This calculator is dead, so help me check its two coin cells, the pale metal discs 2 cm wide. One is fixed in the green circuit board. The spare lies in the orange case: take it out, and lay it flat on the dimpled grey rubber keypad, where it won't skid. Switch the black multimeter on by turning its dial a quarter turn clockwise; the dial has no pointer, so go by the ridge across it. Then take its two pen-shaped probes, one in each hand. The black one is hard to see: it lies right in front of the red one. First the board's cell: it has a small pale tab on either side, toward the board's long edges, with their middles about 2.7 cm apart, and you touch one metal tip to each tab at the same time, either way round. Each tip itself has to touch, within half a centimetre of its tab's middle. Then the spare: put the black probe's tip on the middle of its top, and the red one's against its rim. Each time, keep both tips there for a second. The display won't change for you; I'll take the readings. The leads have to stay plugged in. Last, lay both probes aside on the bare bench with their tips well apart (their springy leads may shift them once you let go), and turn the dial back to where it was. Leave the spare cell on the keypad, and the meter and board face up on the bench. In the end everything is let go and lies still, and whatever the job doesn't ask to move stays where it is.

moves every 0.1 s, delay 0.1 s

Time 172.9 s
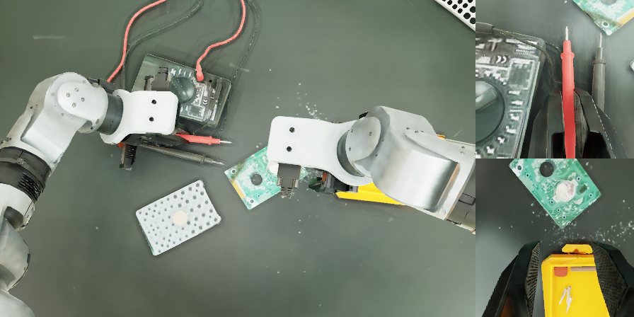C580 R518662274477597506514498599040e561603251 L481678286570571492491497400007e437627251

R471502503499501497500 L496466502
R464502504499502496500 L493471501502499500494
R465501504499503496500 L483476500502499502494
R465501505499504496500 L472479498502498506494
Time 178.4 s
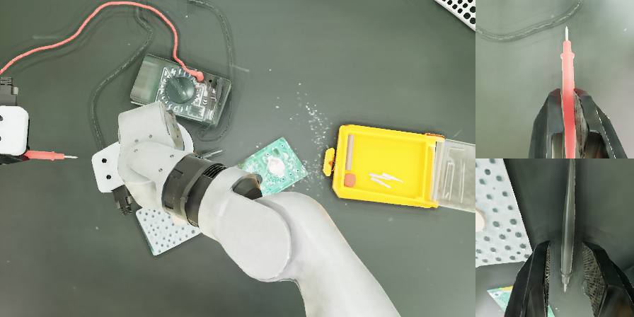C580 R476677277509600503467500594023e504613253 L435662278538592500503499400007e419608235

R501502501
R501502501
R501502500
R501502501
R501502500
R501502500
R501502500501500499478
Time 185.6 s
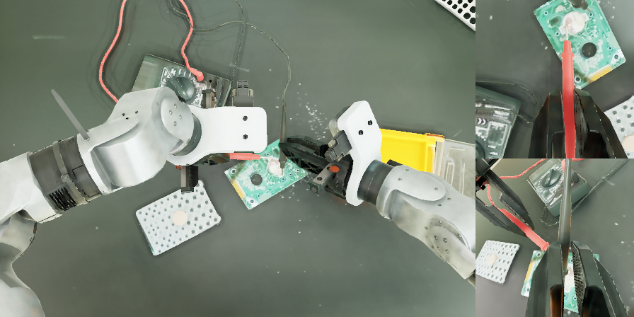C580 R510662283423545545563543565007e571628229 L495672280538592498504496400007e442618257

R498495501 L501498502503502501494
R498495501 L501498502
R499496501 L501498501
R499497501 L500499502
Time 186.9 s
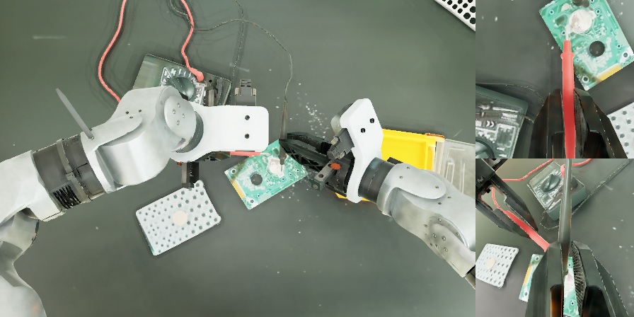C580 R510662284422542546562543565007e570629229 L495673281537593500502500400007e443618257

R501509498 L500508498
R500508498 L500507498
R500506497 L500505497
R500504497 L500503498
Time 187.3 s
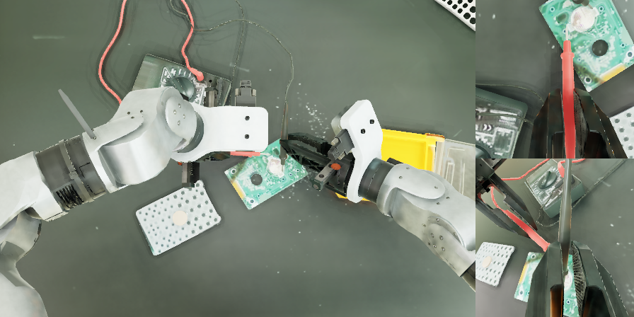C580 R510664284422542546562543565007e570630229 L495674281537593500502499400007e443619257

R500504497 L500503497
R500504497 L500503497
R500503497 L500502497
R500503498 L500502498
R500502499
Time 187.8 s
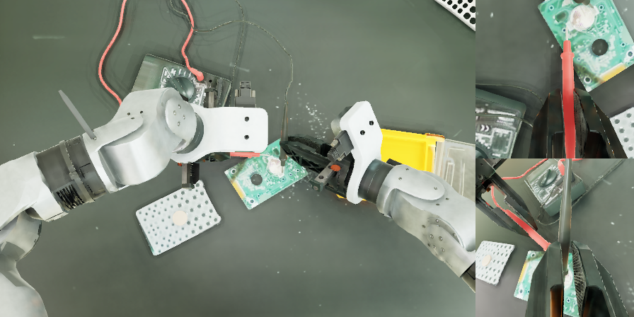C580 R510664283422542546562543566007e570630229 L495675281537593500502499400007e443619257

R500502499
R500502499
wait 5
R500500499 L500501499
R500499499 L501502498
R501499498 L500502499
R501499498 L500502499
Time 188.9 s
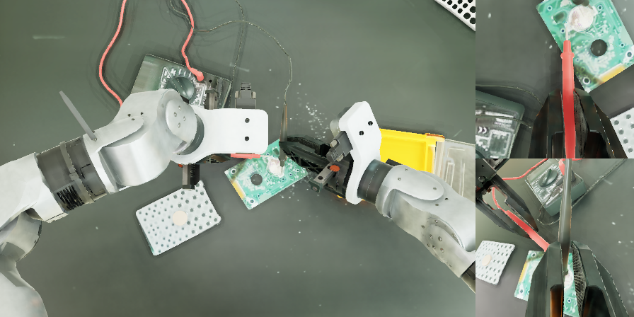C580 R510664283422543546562543566007e570630229 L495675281538593500502499400007e443619257

R501501498 L500502499
R501502499 L499502499
L499502499
L499501499
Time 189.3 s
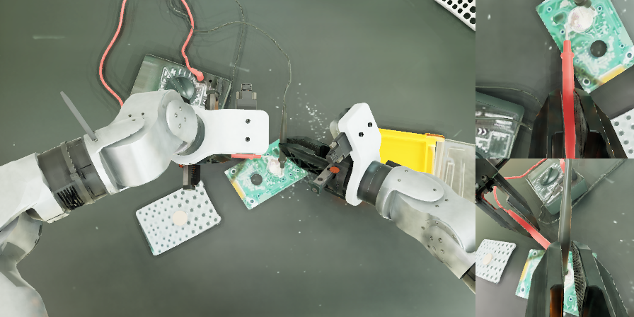C580 R510664283422543545562543566007e570629229 L495675281538593500502499400007e443619257

hold
hold
hold
hold
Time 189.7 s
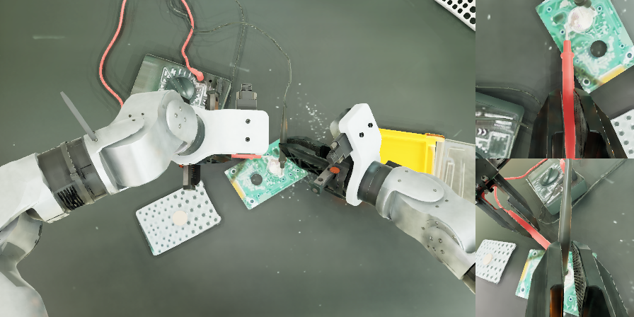C580 R510664283422542546562543566007e570630229 L495675281538593500502499400007e443619257

hold
hold
hold
hold
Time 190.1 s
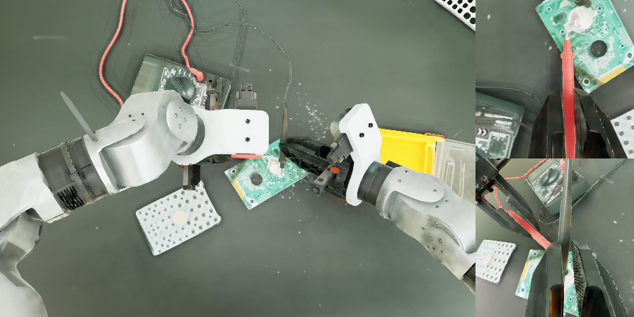C580 R510664283422542546562543566007e570630229 L495675281538593500502499400007e443619257

hold
hold
hold
hold
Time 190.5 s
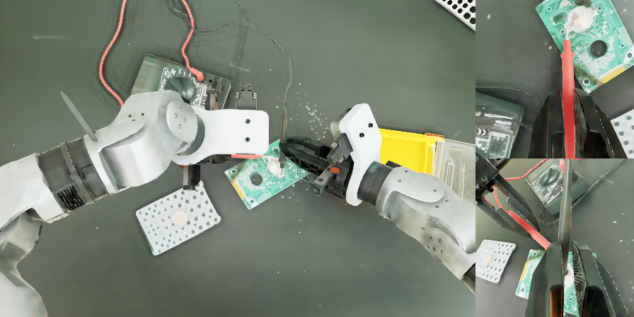C580 R510664283422542546562543566007e570630229 L495675281538593500502499400007e443619257

hold
hold
hold
R499487500 L495487498
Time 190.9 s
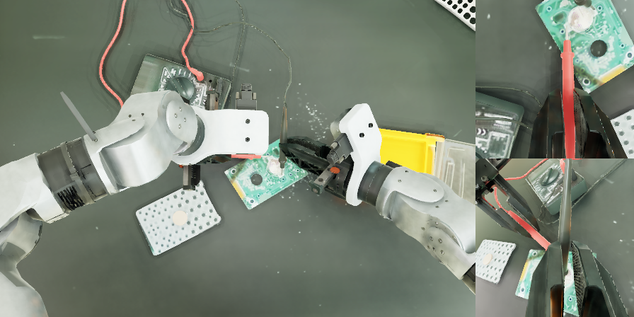C580 R510664283422542546562543566007e570629229 L495675281538593500502499400007e442619257

R498473499 L490475497
R486470495499497501494 L480473490
R472467495501495505494 L478477485501501497494
R469472496502494506494 L479484484
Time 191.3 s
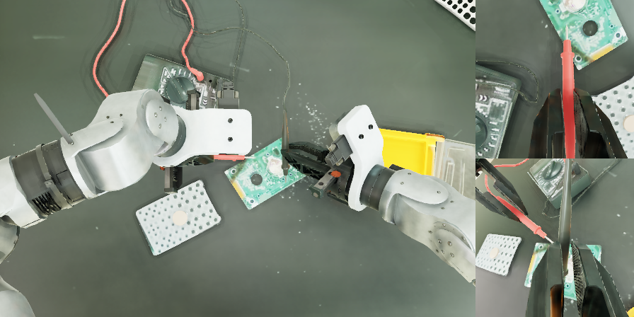C580 R509662280423548542562543565007e571627229 L488671279535594500505498400007e438616255

R467479492501494506494 L480490481
R463484490501493506494 L478492480502502498494
R457486487500492506494 L473493478502501498494
R470488491500494505494 L485493485502502497494
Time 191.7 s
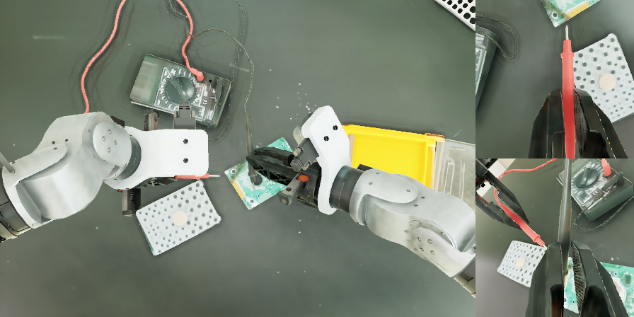C580 R498658277418545536556546569007e569629232 L477669272535594499506497400007e428613247

R470488491500494505494 L485493486502502497494
R467488489499494505494 L481494483502502497494
R461486487499493506494e480516512 L474494482
R471488490500494505494e484512508 L484494486502502497494
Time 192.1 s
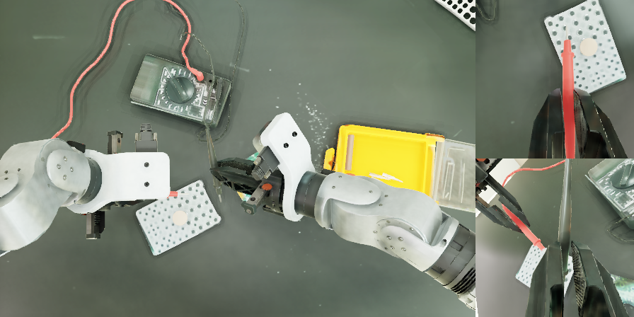C580 R488657273415544529550549572007e564632236 L467668266535594500508498400007e421609238

R476490494501495504494 L490497489502503497494
R481493499502497503494 L491500491502502498494
R481494498502497504494 L491502492
R484495497501497504494 L492502494
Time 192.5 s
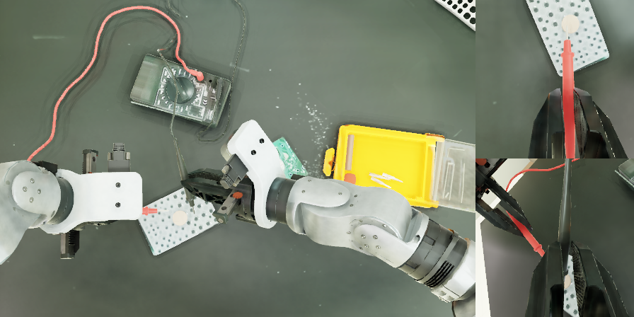C580 R480657270413543523545552573007e559636238 L462668261537593500507497400007e418606231

R488495499502498504494 L497504496
R491495501502499504494 L501505499
R494495502503500504494 L503506500
R495496503502500504494 L504506501
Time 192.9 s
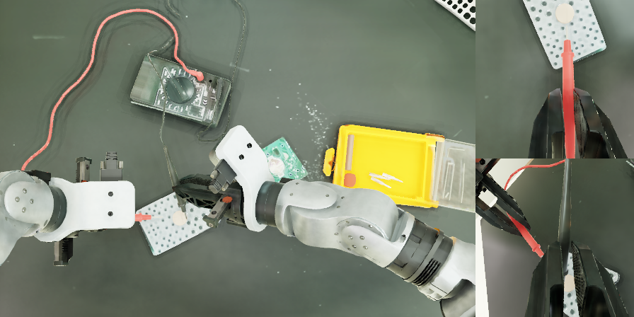C580 R478660269413544521544552573007e557638239 L461669260537593500507498400007e417605229

R495495502502500504494 L503506501
R494495503502500504494 L503506501
R494493502502499505494 L502505501
R494491502502499505494 L501503501
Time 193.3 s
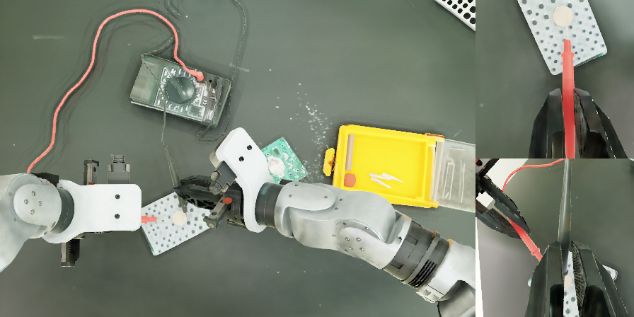C580 R478662269413544521544552573007e557639238 L462671259538593500506498400007e417607230

R495490502502500504494
R495489502503500504494
R494488502503500504494
R494487502503499505494
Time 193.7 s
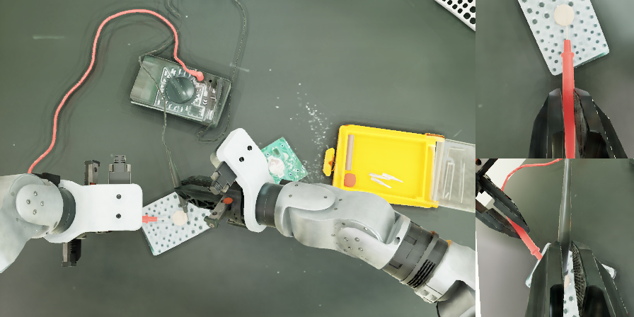C580 R478663269413544521544552573007e557639238 L462672260537593500506498400007e417607230

R495490502502499504494
R497493502
R499496502
R500498501
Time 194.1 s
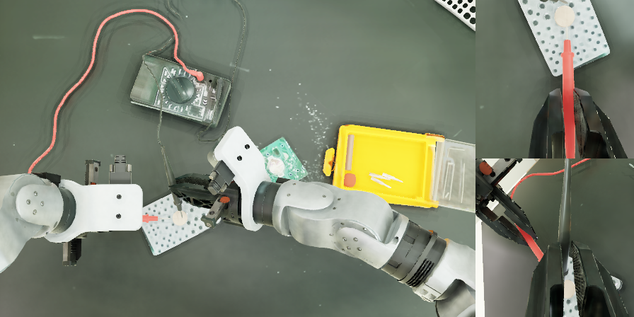C580 R477661269411540521541552575007e556639238 L462672260538593501506498400007e417607230

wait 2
R499503501 L500502501
R498506501 L500504501
R498508501 L501505500
R499510499 L502505500
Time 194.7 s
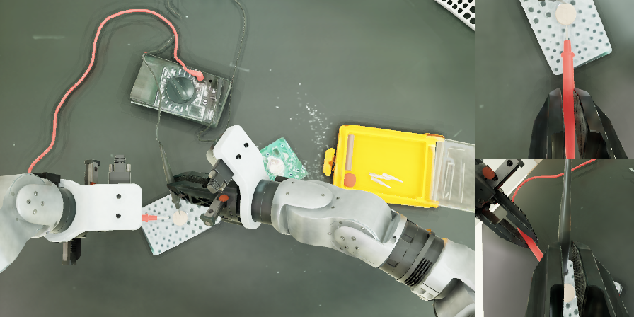C580 R476661270411539522541552575007e556639238 L462673260537593501506499400007e417607230

R499510498 L503504500
R500510498 L502505500
R500510498 L502505500
R501509498 L502504500
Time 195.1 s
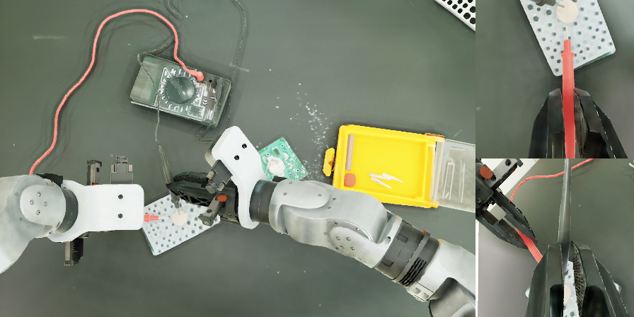C580 R476663270411539522541551575007e555640238 L462675260537593501506499400007e417608231

R500506497 L502502500
R500505497
R500504497
R500504498
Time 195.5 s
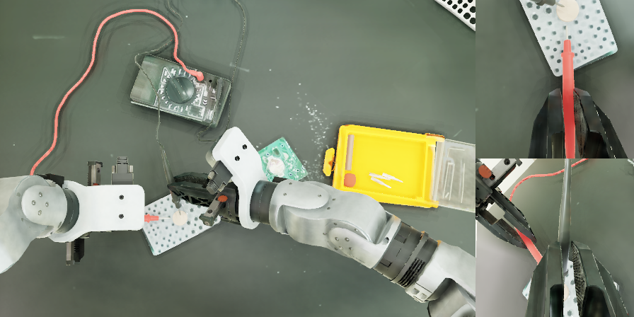C580 R476664270411539522541551575007e555640238 L462675260537593501506499400007e417609231

R500503498
R500503498
R500502498
hold
hold
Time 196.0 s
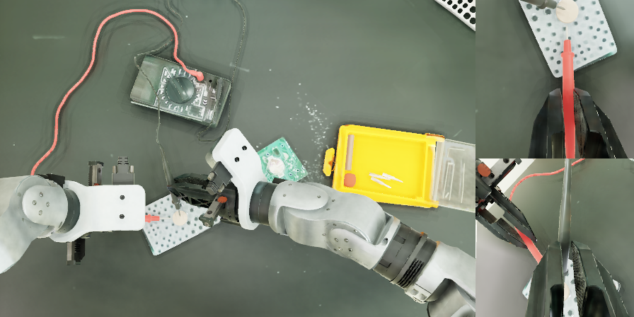C580 R476664270411539522541552575007e555641238 L462675260538593501506499400007e417609231

hold
L501500500
L502499500
L503499500
L503499500
L503499501
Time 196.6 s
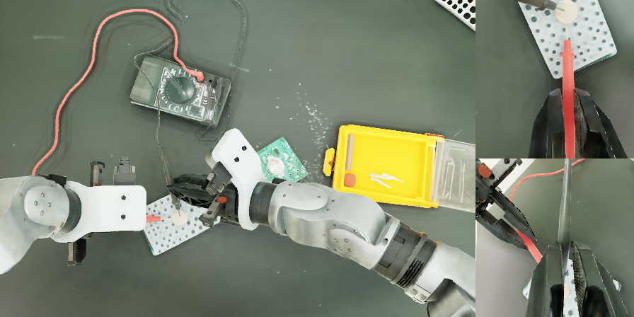C580 R476664270411539522541552575007e555641238 L462676260537593501506498400007e418609231

L502499501
L502499501
L502499501
L502499501
L502499501
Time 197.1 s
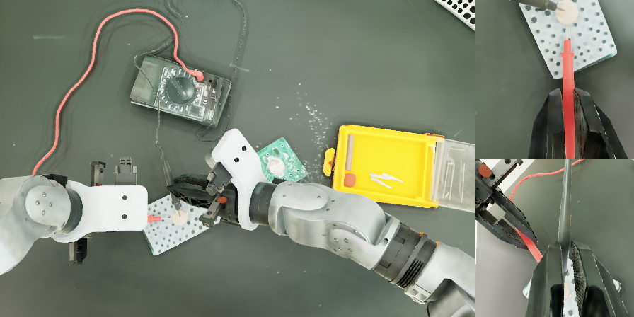C580 R476664270411539522541552575007e555641238 L463676260537593501506498400007e418609231

L502499501
L501499500
L501498500
L501497501
L502497500
L502497501
L502497501
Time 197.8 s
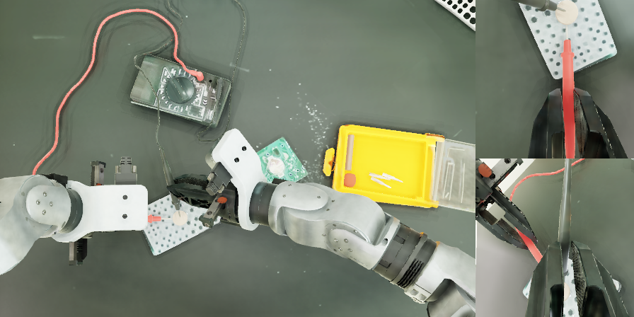C580 R476664270411539522541552575007e555641238 L463676260537593501506498400007e418609232

L502497501
L502497501
L502498500
L502498500
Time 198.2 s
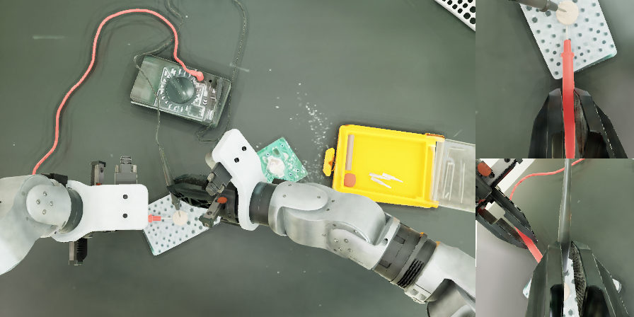C580 R476664270411539522541552575007e555641238 L463675260537593501506498400007e418609232

L502498500
hold
hold
L496502499
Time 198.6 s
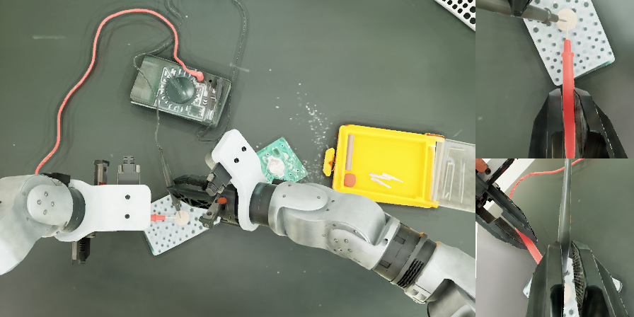C580 R476664270411539522541552575007e555641238 L464674260539592501505499400007e418609232

L495503499
L496502500
L496502500
L497502499
L499501499
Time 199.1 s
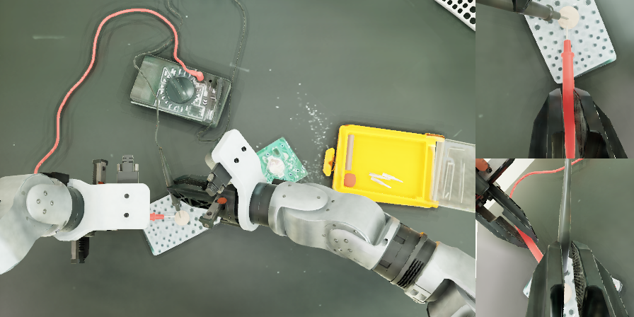C580 R476664270411539522541552575007e555641238 L464674260538592501506499400007e418609232

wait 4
R500499501 L499501500
R500498501 L498501500
R501498501 L498501500
R503498500 L498501502
R502499501 L499501502
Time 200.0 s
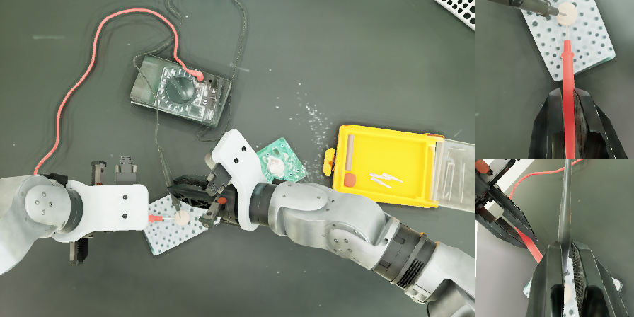C580 R476664269411539522541552575007e555641238 L463675260538593501506498400007e418609231

R502501501 L499501502
hold
hold
hold
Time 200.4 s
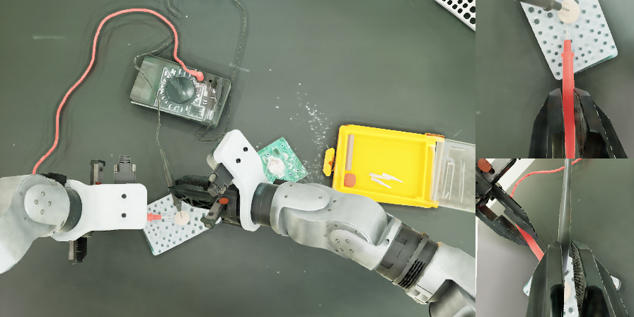C580 R476664269410539521541552575007e555640238 L463675260538593501506499400007e418609231

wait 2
L501500500
L502500499
L503500499
L503500499
L503500499
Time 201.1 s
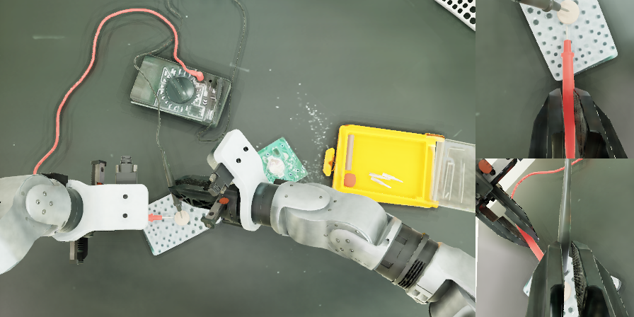C580 R476664269410539521540552575007e555640238 L463675260537593501506499400007e418609232

L502499500
L502499500
L502499500
L502499500
L502499500
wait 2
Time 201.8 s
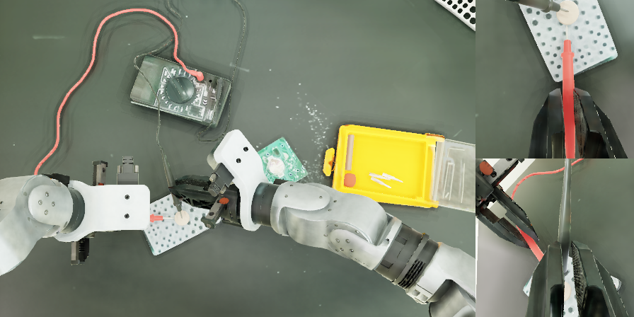C580 R476664269410539521540552575007e555640238 L463675260537593501506499400007e418609232

hold
hold
hold
hold
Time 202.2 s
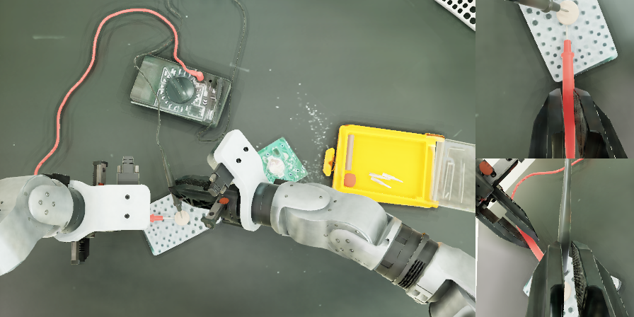C580 R476664269410539521540552575007e555640238 L463675260537593501506499400007e418609232

hold
hold
hold
hold
